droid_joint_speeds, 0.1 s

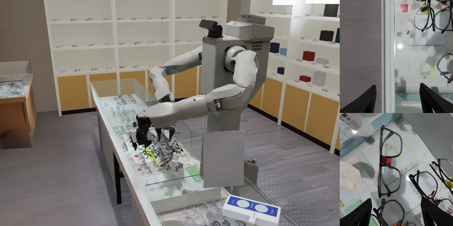R joints -65 -24 95 101 -100 -46 -36, 477 156 115, 21 39 -90, 83 -56 -5, 60. L joints 72 53 -90 -76 24 14 65, 654 274 146, 0 -43 -90, -100 -1 1, 52. Camera 990 1709 877, -31 -89 -34, -94 33 0

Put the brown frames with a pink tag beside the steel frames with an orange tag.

[-0.05, -0.08, -0.03, 0.09, -0.03, -0.03, 0.02, 0.33, 0.00, 0.00, 0.00, 0.00, 0.00, 0.00, 0.00, 0.43]
